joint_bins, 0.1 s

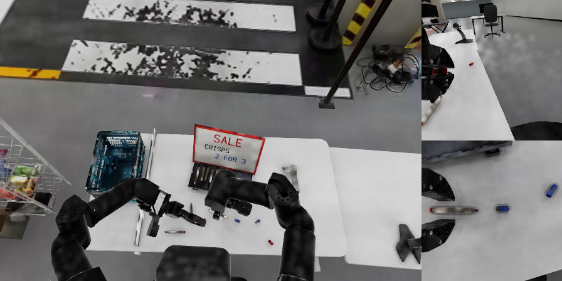R joints -78 -16 108 -79 104 -65 0, 394 -81 47, -1 0 -100, -93 36 1, 29. L joints -59 38 -85 -76 -71 -55 22, 320 -5 141, -26 -84 -48, 19 45 -88, 10. Camera 35 -28 1380, 48 0 -88, 2 -100 2

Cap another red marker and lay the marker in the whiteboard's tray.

129 129 129 130 129 129 127 80 128 128 128 128 128 128 128 0
